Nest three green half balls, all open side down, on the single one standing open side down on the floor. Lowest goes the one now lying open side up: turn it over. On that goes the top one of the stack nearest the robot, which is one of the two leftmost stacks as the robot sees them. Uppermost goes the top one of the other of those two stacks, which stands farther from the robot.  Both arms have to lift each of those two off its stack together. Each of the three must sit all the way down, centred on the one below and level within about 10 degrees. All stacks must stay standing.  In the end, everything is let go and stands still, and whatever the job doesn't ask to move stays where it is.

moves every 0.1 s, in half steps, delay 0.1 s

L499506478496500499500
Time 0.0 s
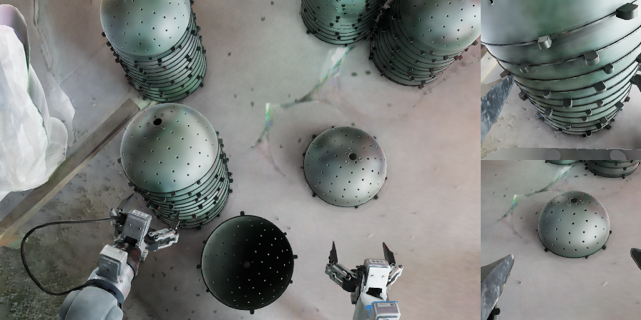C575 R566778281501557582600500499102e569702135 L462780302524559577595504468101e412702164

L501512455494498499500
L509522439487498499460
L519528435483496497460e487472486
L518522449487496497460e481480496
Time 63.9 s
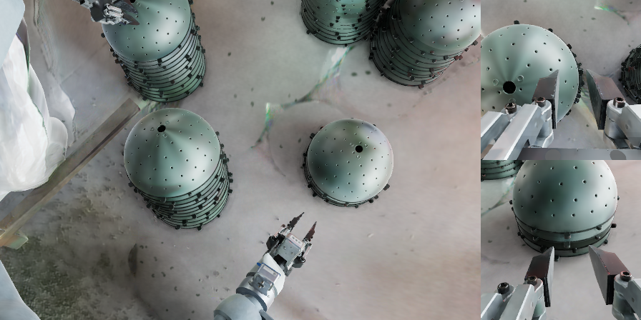C575 R546806296554542573581497441033e568736188 L453742387547588512519503402024e397670291

hold
hold
hold
hold
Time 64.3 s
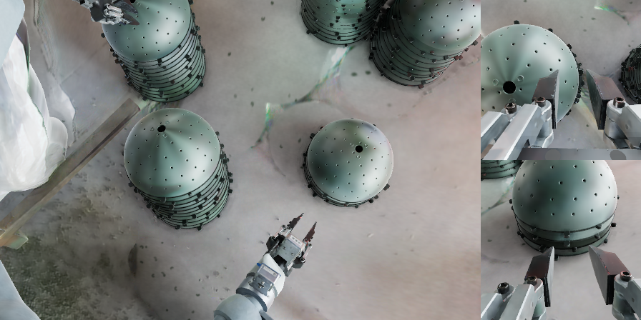C575 R546806296554542573581497442033e568736188 L453742387547588512519503402024e397670291

hold
hold
hold
hold
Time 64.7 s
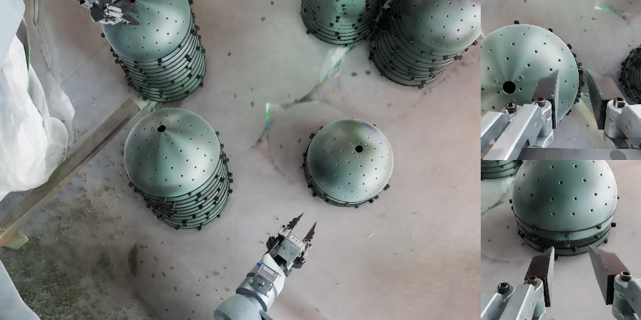C575 R546806296554542573581497442033e568736188 L453742387547588512519503402024e397670291

hold
hold
hold
hold
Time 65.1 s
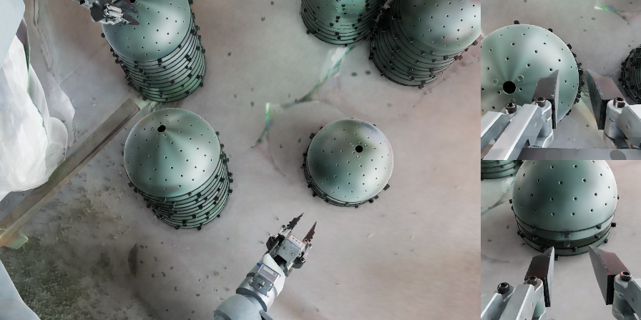C575 R546806296554542573581497442033e568736188 L453742387547588512519503402024e397670291

done
